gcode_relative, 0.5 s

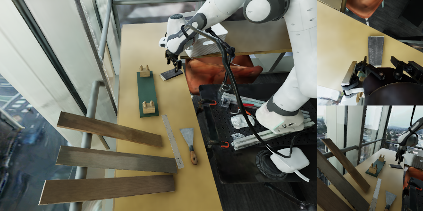R 503 -384 62, -1 -1 -100, -52 86 0, 88. Camera 569 499 827, 2 -60 -80, -100 -3 0

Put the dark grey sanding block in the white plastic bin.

G91 G1 X0.6 Y0.1 Z-0.1
